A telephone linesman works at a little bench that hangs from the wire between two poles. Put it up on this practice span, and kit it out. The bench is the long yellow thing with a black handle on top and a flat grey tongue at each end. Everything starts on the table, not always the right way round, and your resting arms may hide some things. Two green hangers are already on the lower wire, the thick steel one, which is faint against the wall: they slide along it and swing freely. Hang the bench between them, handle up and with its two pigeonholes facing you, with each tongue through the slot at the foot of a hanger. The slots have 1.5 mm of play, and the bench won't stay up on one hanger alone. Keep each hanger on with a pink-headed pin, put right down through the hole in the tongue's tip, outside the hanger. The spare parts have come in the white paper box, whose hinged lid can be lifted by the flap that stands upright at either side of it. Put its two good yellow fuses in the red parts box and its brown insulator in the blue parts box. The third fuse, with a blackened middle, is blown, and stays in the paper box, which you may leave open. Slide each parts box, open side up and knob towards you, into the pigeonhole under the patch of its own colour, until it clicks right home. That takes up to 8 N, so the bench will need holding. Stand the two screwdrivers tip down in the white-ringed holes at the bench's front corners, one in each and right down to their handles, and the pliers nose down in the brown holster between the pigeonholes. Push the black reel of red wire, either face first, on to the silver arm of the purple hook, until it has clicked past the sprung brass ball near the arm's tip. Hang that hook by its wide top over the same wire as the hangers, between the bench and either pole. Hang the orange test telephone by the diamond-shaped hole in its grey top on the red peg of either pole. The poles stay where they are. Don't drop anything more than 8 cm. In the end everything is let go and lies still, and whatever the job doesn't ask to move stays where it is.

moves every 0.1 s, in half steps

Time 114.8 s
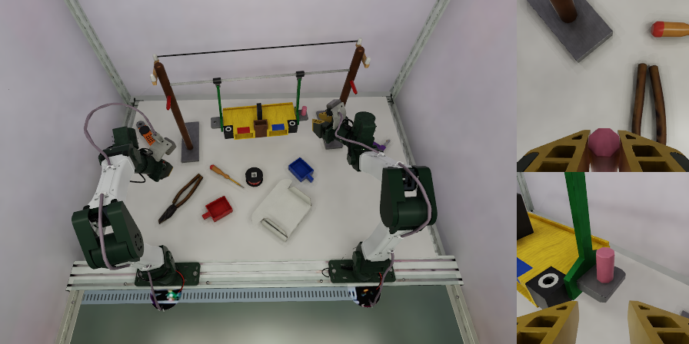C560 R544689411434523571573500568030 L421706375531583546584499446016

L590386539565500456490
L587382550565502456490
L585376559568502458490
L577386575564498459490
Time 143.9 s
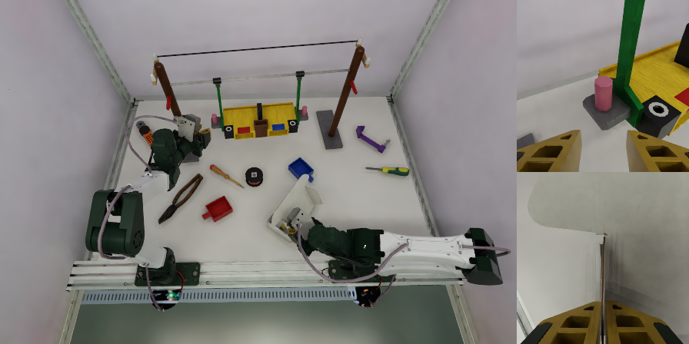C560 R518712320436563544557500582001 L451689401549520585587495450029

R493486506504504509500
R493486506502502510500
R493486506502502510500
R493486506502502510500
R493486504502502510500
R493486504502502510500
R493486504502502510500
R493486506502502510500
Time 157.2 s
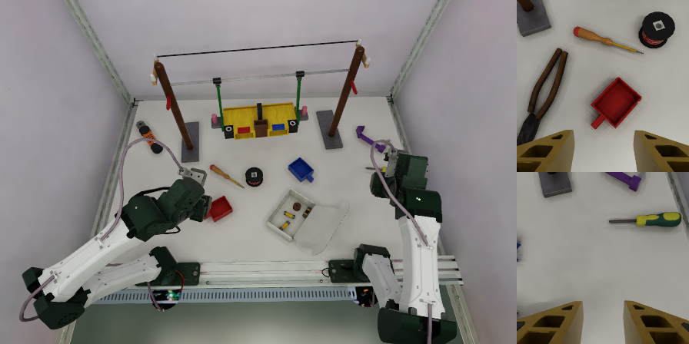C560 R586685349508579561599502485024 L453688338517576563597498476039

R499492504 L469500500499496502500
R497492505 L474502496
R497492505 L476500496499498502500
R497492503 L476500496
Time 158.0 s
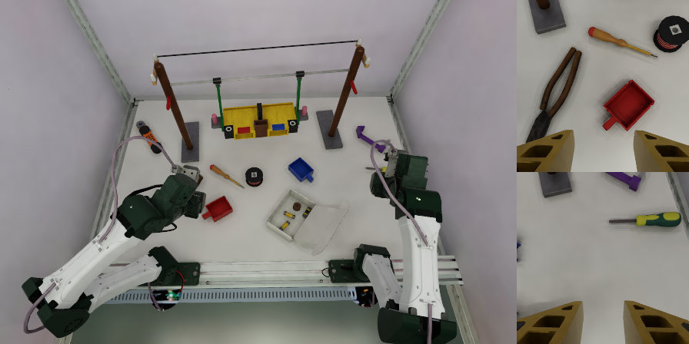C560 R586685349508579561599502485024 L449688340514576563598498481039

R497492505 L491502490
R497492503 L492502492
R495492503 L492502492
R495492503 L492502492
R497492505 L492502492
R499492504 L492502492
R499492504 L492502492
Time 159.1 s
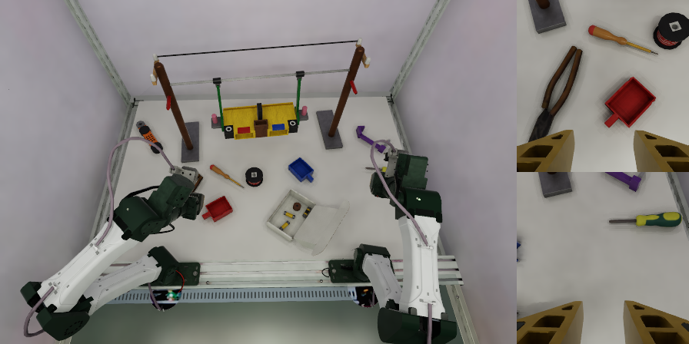C560 R586685349508579561599502485024 L448688339514577563598499479039

R499492504
R497492505
R497492503
R497492503
R497492503
R495492503
R497492503
R497492503
R497492505
R497492503
R497492503 L529502501496504501500
R497492503 L559506504493508504500
R497492503 L584504507491510504500
R497492505 L572496515494502501500
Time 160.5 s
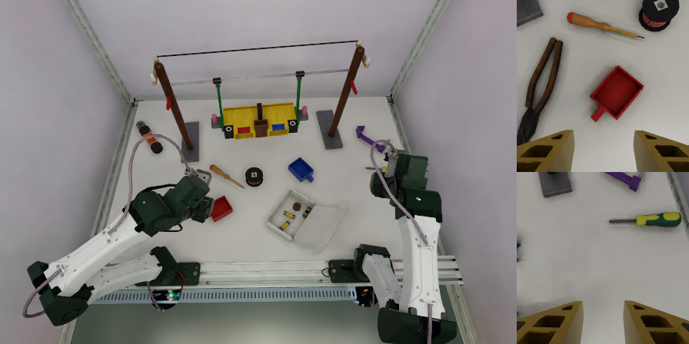C560 R586685349508579561599502485024 L456693338515583554596502471039

R497492505 L570488515497500497500
R495492503 L573486510499502494500
R495492503 L590490506495508495500
R497492503 L578494507495506495500
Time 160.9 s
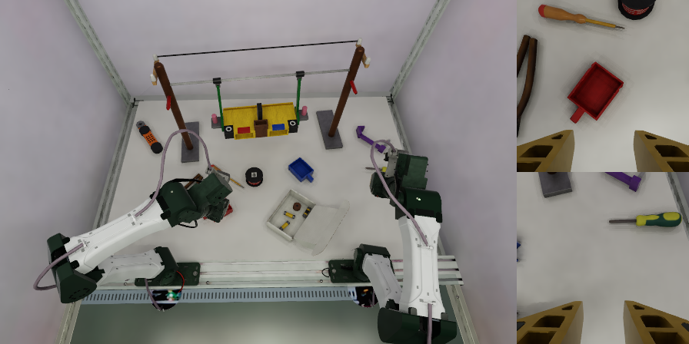C560 R586685349508579561599502485024 L466696337513587547594505465039

R499492504 L582498504493510496494
R497492505 L589500500489512497494
R495492503 L602506497485518498500
R497492503 L582502498489512497500
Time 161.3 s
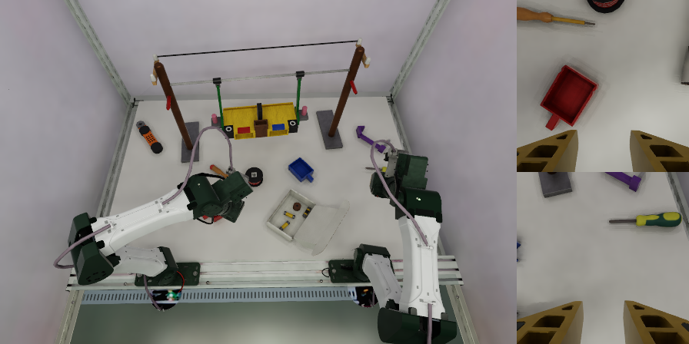C560 R586685349508579561599502485024 L477701337512591539590506458034

R497492503 L579506492487514499500
R497492505 L584508489484516502500
R497492503 L585514486481518507500
R497492503 L586522482478520510494
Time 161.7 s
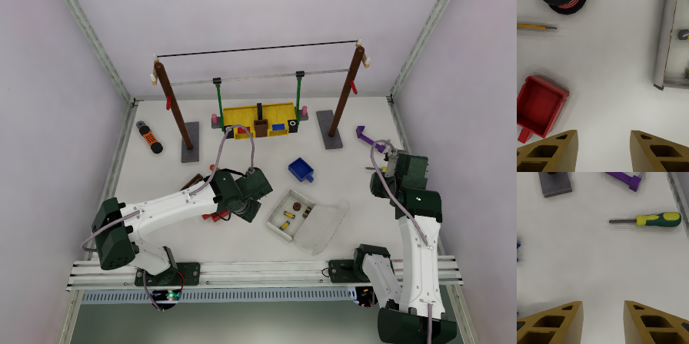C560 R586685349507579561599502485024 L489704336511595530587505451032

R497492503 L584522481478522510494
R497492503 L590522479476524510500
R497492503 L565516479482518509500
R495492503 L562518478480518511500
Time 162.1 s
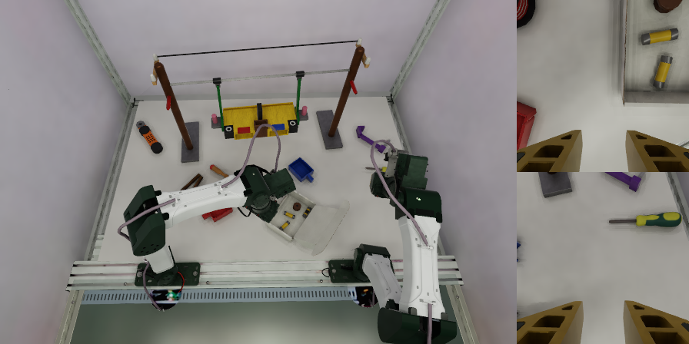C560 R586685349507579561599502485024 L502709335510598520582504443028

R495492503 L564520475479520514500
R497492503 L578524476475522515500
R499492504 L562526476479520514500
R497492503 L545524476479516514500
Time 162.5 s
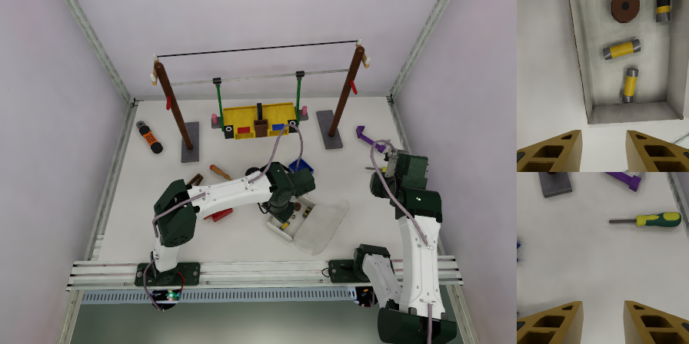C560 R586685349507579561599502485024 L514713335507599510576502436028

R497492503 L536518478481514513500
R497492503 L537516482483512513500
R497492503 L528520480485512512500
R495492503 L513524480488510511500
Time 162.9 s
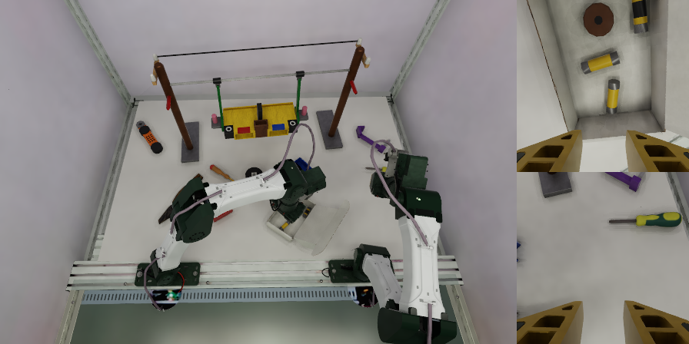C560 R586685349507579561599502485024 L520716335504600504573500432028

R497492503 L505522480492508508500
R497492505 L504522484493506506500
R497492503 L507524486495504503500
R497492503 L509530487497504503500
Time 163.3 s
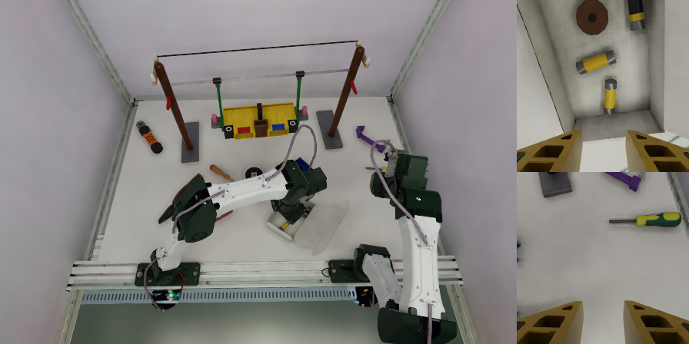C560 R586685349507579561599502485024 L520717334504600503572499431028

R499492504 L510536489
R497492505 L507536488
R495492503 L507532488
R495492503 L507526488497504503500
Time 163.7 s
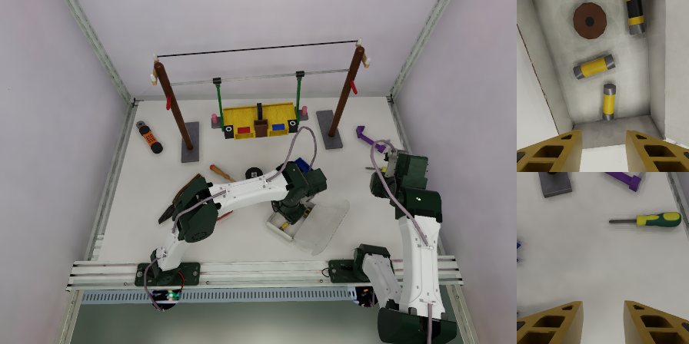C560 R586685349507579561599502485024 L521718334505600503572499431028

R497492503 L505524488497504503500
R499492504 L503524487495504505500
R499492502 L503522487495502505500
R497492503 L503520487495502505500
R495492503 L503520487495502505500
R495492503 L503520487495502505500
R497492503 L503520487497502505500
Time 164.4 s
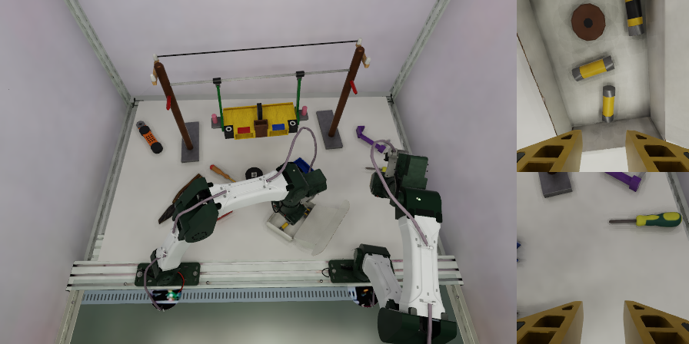C560 R586685349507579561599502485024 L521719334505600503572499431028

R499492502 L503520487497502505500
R499492502 L503516489
R497492503 L502514491
R495492503 L502514491
R495492503 L502514491
R497492503 L502514491
R499492502 L502514491
R499492502 L502514491
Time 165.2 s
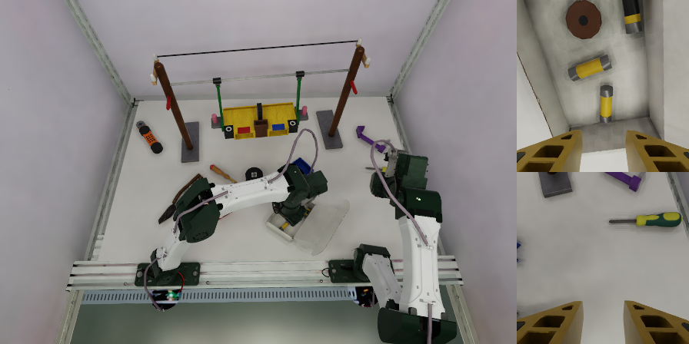C560 R586685349507579561599502485024 L521720333504600503571499430028

R497492503 L502512493
R495492503 L501506496
R495492503
R497492503
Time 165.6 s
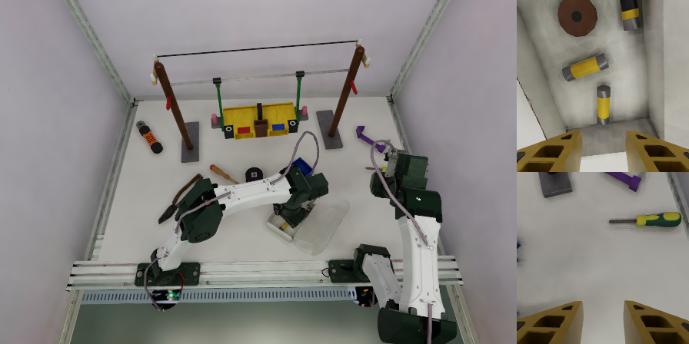C560 R586685349507579561599502485024 L521722333503600502571499430028

R499492502
R499492502
R497492503
R495492503
R495492503 L498508499501502496494
R497492503 L497518495502502493494
R499492504 L497532495501502496500
R499492502 L503526497502502493500
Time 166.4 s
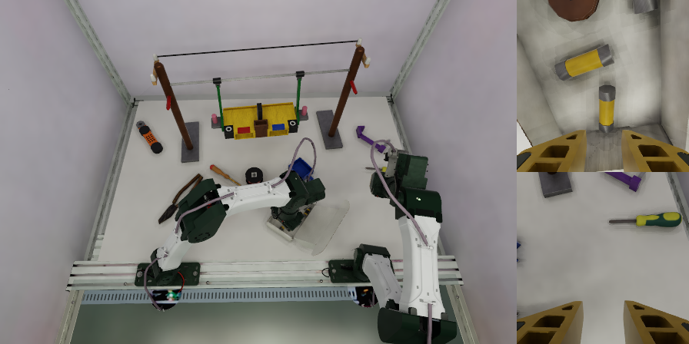C560 R586685349507579561599502485024 L519728331500600501571500429023

R497492503 L513516503502502491500
R495492503 L509518502502502493500
R495492503 L507514502
R497492503 L504516501
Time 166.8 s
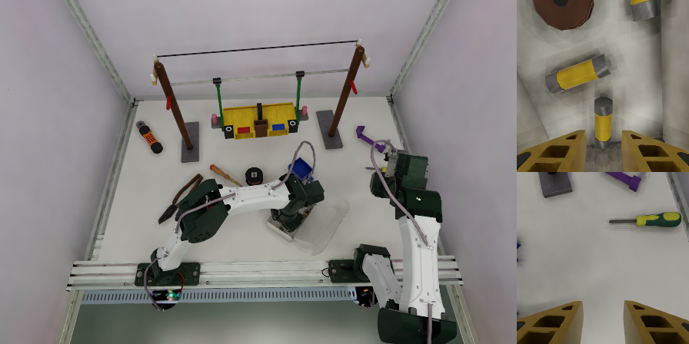C560 R586685349507579561599502485024 L520731331503600501571499429023

R499492502 L504516501
R497492503 L502518501
R495492503 L500522500
R497492503 L500524500
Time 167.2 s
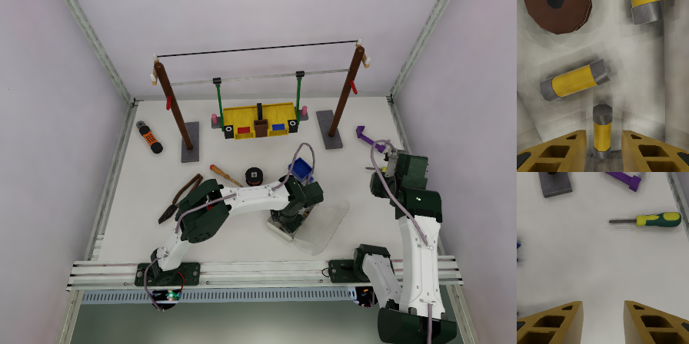C560 R586685349507579561599502485024 L520732332504600502571499429023

R499492502 L502520500
R497492503 L502516500
R495492503 L500510500
R497492503 L500508500
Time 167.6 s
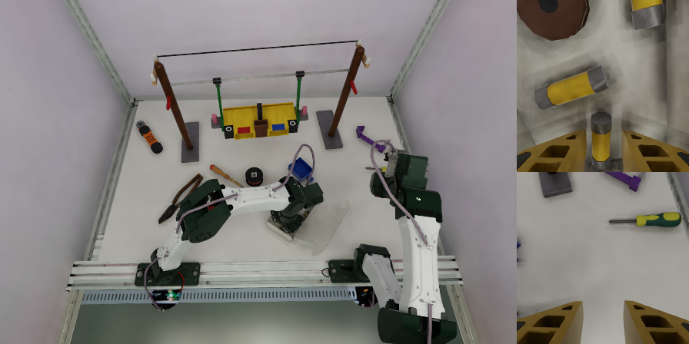C560 R586685349507579561599502485024 L521734332504600502571498429023

R499492502 L498508499
R497492503 L498508499
R495492503 L498508499
R497492503 L496508499
R499492502 L496508499
R497492503 L496508499
R495492503 L498506499
R497492503 L498506499
R499492502 L498506499
R497492503 L498506499
R495492503 L498506499
R497492503 L498506499
R499492502 L498506499
R497492503 L498504499
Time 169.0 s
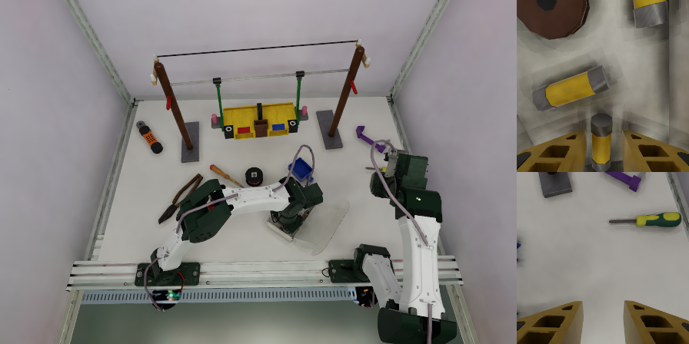C560 R586685349507579561599502485024 L521735332504600502571498429023

R495492503
R497492503
R499492502
R497492503
R495492503
R497492503
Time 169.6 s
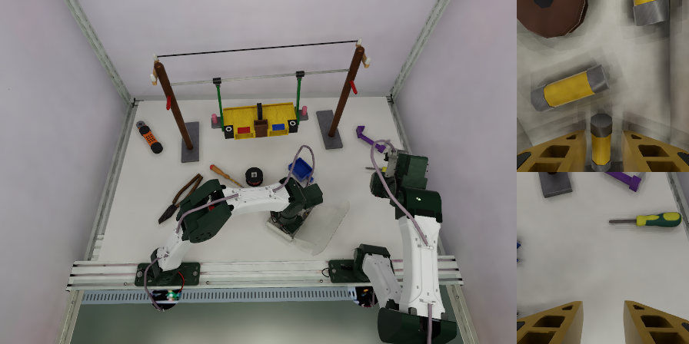C560 R586685349507579561599502485024 L520735331504600502570498429023

R499492502
R497492503
R495492503 L500500500500500502477
R497492503 L500500500500500502477
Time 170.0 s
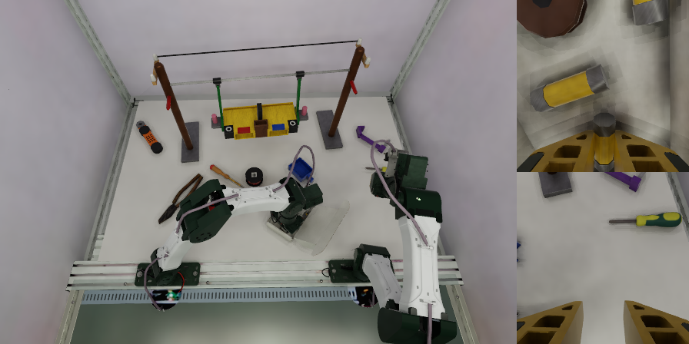C560 R586685349507579561599502485024 L520735331504600502570498429011

R499492502 L500500502500500502489
R497492503 L500500502500500502490
R495492503 L500500502500500502490
R497492503 L500450502501500498490
R499492502 L502400501501500496490
R497492503 L499362502503496495490
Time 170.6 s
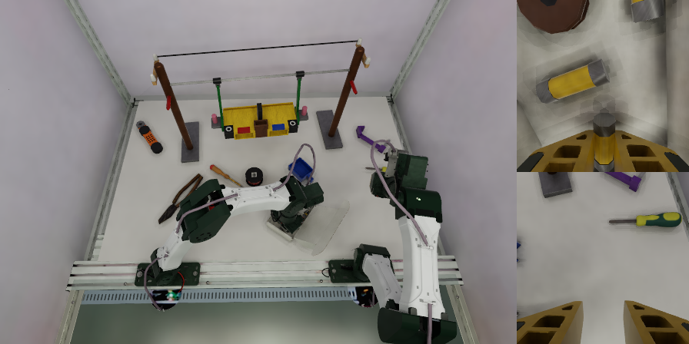C560 R586685349507579561599502485024 L521731332503600501570499429011

R495492503 L495334505502494493490
R497492503 L458364505500480498490
R499492502 L423398507497466505490
R497492503 L410434513499452502490
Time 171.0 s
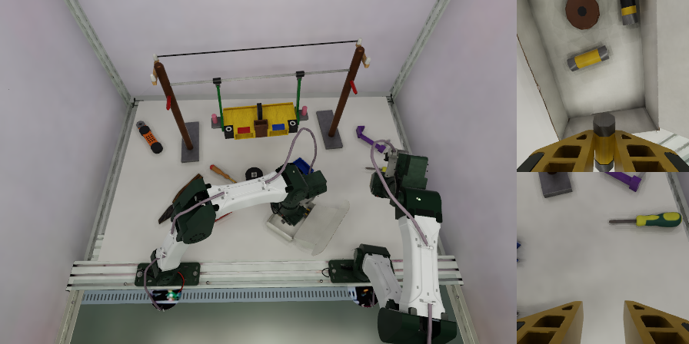C560 R586685349507579561599502485024 L519717332504600502574498433011

R495492503 L414458526499442496490
R497492503 L416470528500438494490
R499492502 L427468529504436491490
R497492503 L433466528505436488490
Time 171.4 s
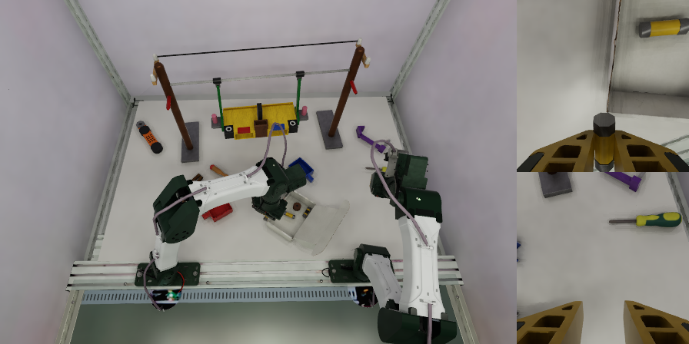C560 R586685349507579561599502485024 L504717336499600500589501454011

R495492503 L435466529507436486490
R497492503 L433470529507434486490
R499492502 L433470529507434488490
R499492502 L433472528507434488490
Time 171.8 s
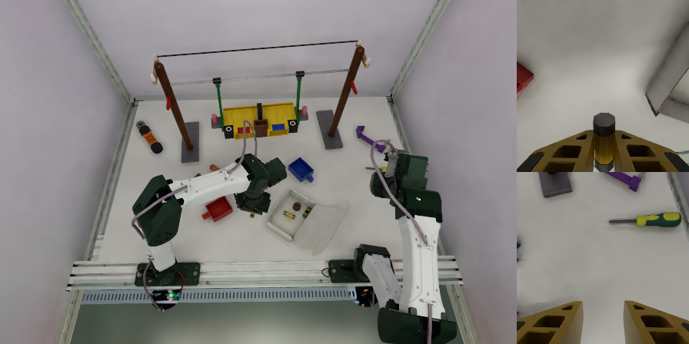C560 R586685349507579561599502485024 L491717340500600501598501482011

R497492503 L433474528507436488490
R495492503 L430474526508436490490
R495492503 L431474528508436490490
R497494503 L432476526508436490490
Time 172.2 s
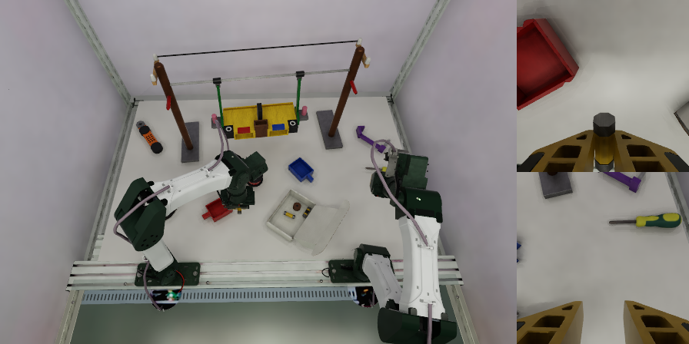C560 R586684349508579561599502485024 L479717343500600502599500510011

R499494502 L430478524506436492490
R497496503 L430480524506436492490
R497496503 L432480524506440492490
R497496503 L451480517506454492490
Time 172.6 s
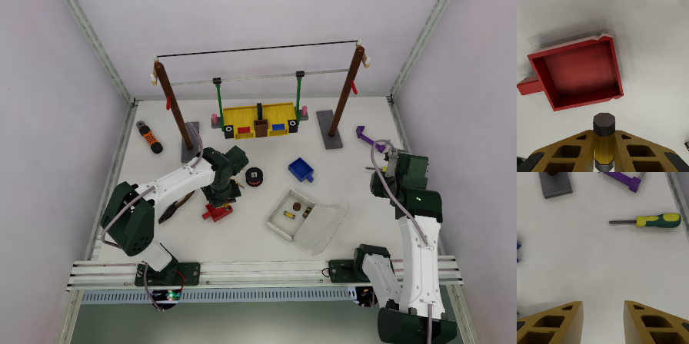C560 R586684349507579561599502485024 L467717347499600502593500538011

R497496503 L460484514507462494490
R497496503 L466488511505468495490
R497496503 L464492511503468497490
R497496503 L468490510505472497490
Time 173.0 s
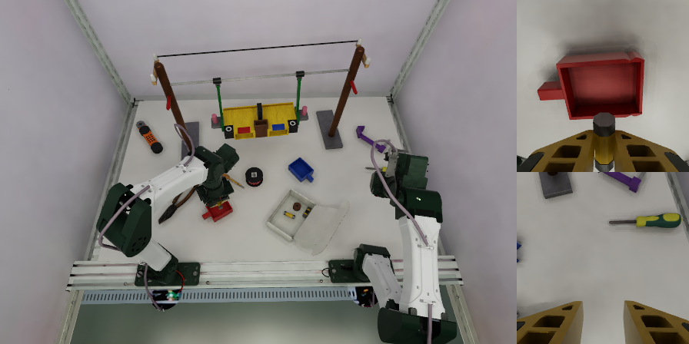C560 R586684349507579561599502485024 L461718348498600500587502550011

R497496503 L481492507507480494490
R497496503 L489496505507486494490
R497496503 L495496505507488494490
R497496503 L498496507507488494490
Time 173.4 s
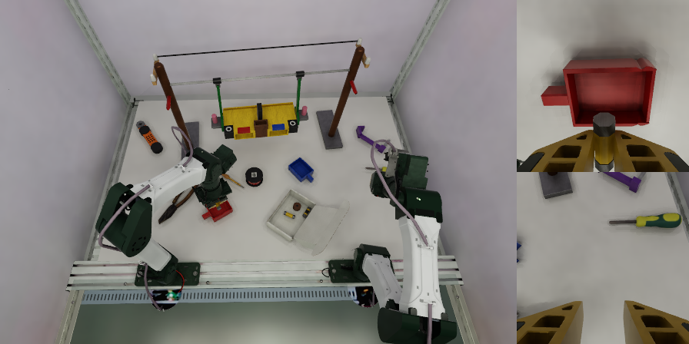C560 R586684349507579561599502485024 L460720348498600500585502552011

R497496503 L498498507507490496490
R497496503 L495500505505490497490
R497496503 L495496505505490497490
R497496503 L495492505505490497490
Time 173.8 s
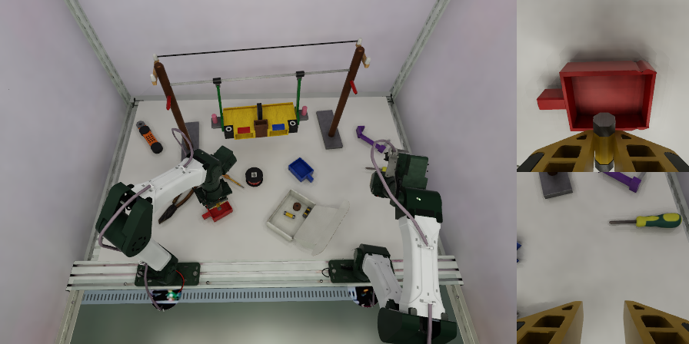C560 R586684349507579561599502485024 L460722348498600501585501553011

R497496503 L495490505505490497490
R497496503 L495490505505490497490
R497496503 L495490503503490497490
R499496502 L493490504503490497490
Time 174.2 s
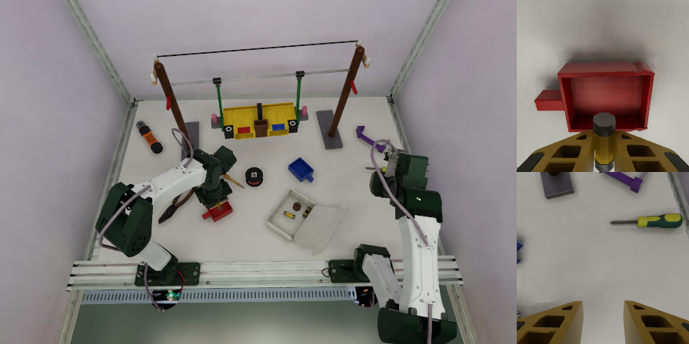C560 R585684349507579561599503486024 L460722348499600501585501553011

R499496502 L493490504503490497490
R499496502 L495490503503490497490
R499496502 L495490503503490497490
L495490503503490497490
L495490503503492497490
L495490503503492497490
L494490501503492497490
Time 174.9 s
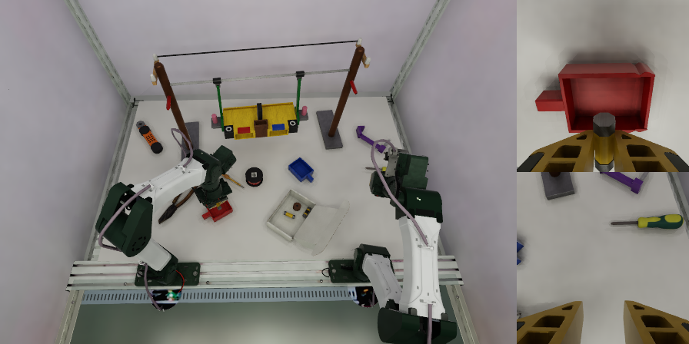C560 R585684349507579562599503486024 L460722348499600501584501554011

L494490501503492497490
L494490501503494497490
L497488503503494497490
L497488503505494497490
L497488503505494497490
L497488503503494497490
L497488503503494497490
L497488503503494497490
L497488503503494497490
L497488503504494499490
L497488503506494499490
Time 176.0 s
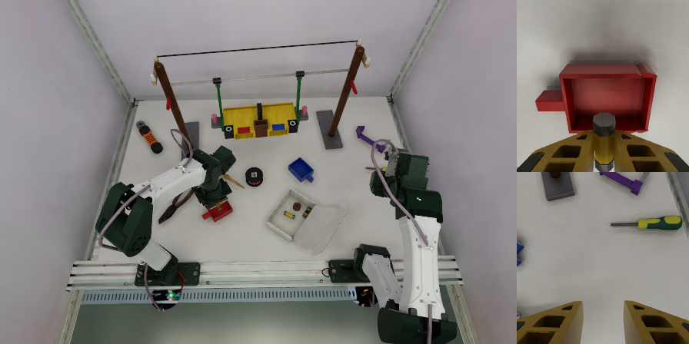C560 R585684349507578562599503486024 L460722348499600501584501555011

L497488503504496499490
L493506504505496497490
L491524504507496496490
L491522504507498496490
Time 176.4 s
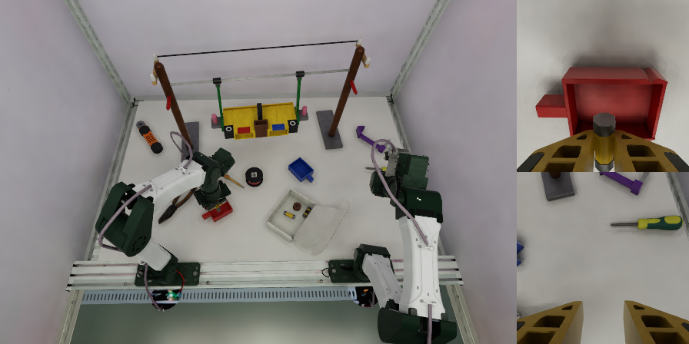C560 R585684349507578562599503486024 L458725347498600500583501556011

L498520509509498496490
L504516516509500496490
L503518512507500496490
L501518510505500497490
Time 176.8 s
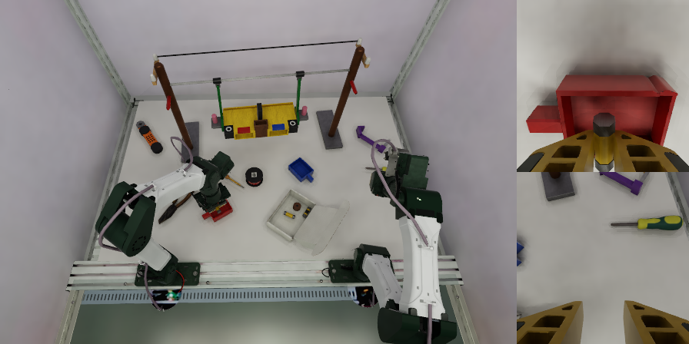C560 R585684349507578562599503486024 L458728348500600502583499556011

L500518506
L499520504
L499520504500500500490
L499522504
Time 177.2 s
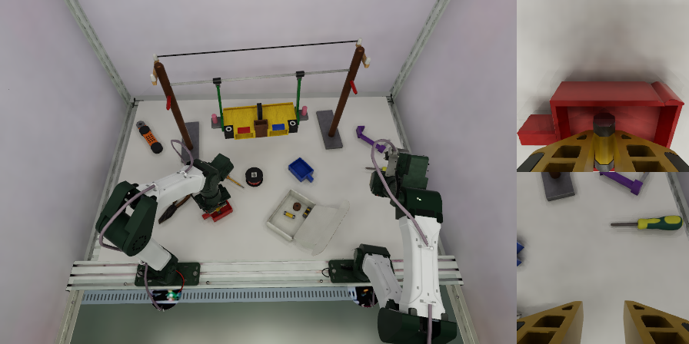C560 R585684349507578562599503486024 L458731348500600503583498556011

L499522502
L498516500
L498508500
L499504502
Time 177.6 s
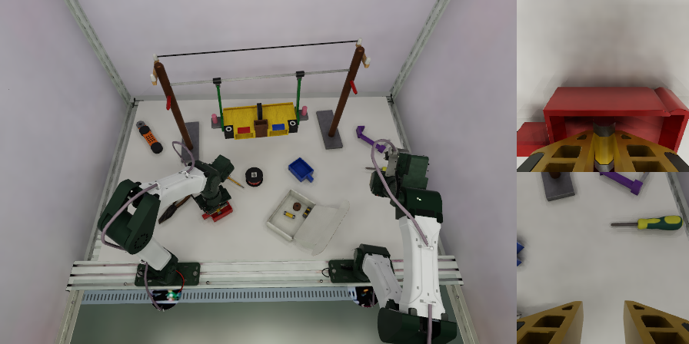C560 R585684349507578562599503486024 L458733348500600503583498556011

L499504502
L496504501
L496504501
L496504501
L498504500
L498504500
L498504500
L498504500
L498504500
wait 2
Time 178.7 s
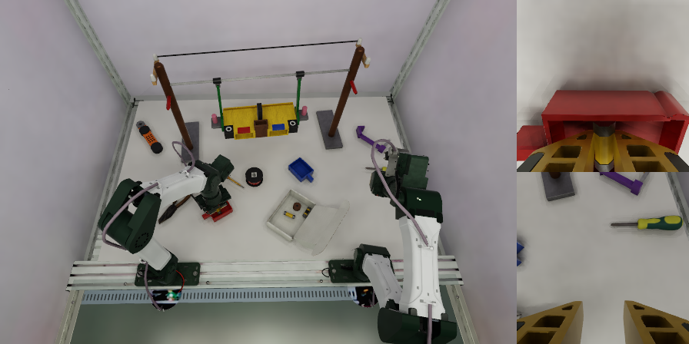C560 R585684349507578562599503486024 L458733349500600503583498556011

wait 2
L500500498500500502514
L500500498500500502512
L500500498500500502510
hold
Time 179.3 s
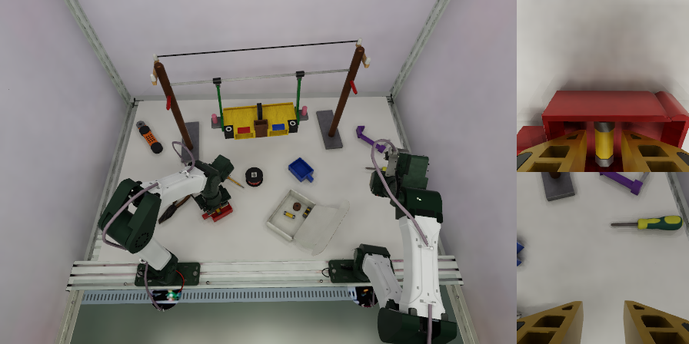C560 R585684349507578562599503486024 L458733349500600503583498556022

hold
hold
L503450503504500499500
L508402508507502494500
L522372505509514494500
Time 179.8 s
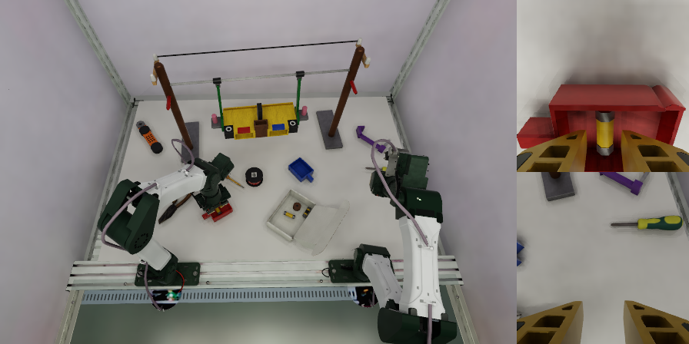C560 R585684349507578562599503486024 L459728349501600503583498556022

L533360502512528491500
L542410493509544496500
L545462491504552501500
L545486491502556501500
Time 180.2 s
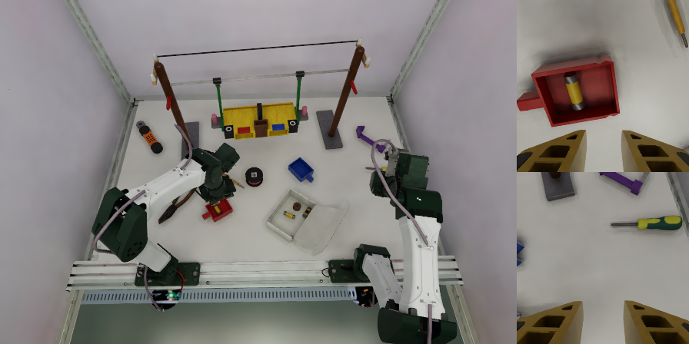C560 R585684349507578562599503486024 L466717350505600508592492539022

L548488496504556501500
L551482499508558498500
L554478501509560496500
L555476505509560494500
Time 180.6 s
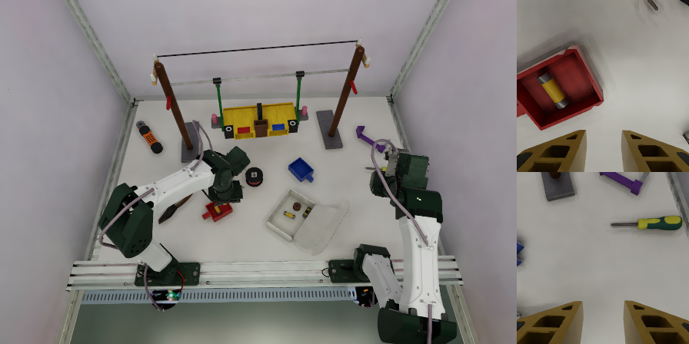C560 R585684349507578562599503486024 L473717348506600507599493512022

L557478506511560493500
L561478505510560491500
L563478503510560491500
L566478506510560489500
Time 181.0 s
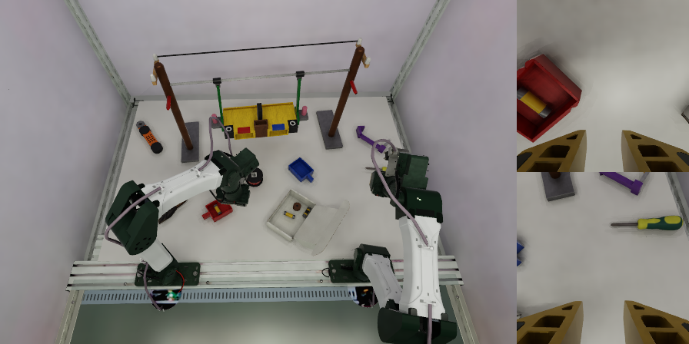C560 R585684349507578562599503486024 L480717347508599507598493484022

L566478508512560489500
L567476505512562489500
L569476505512562489500
L569476505512562489500
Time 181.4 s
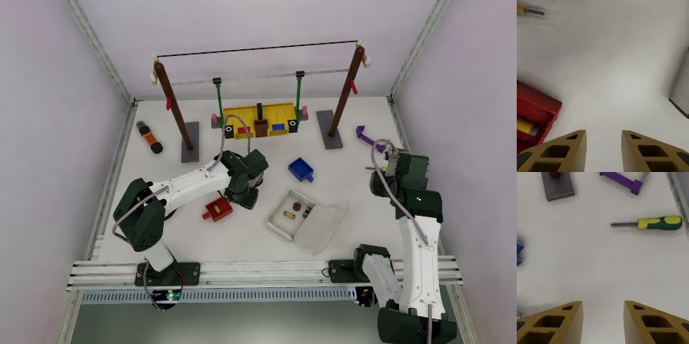C560 R585684349507578562599503486024 L487716345511599506590493456022

L569478505509560487500
L566478502510560489500
L566478500510562489500
L561478495508562490500
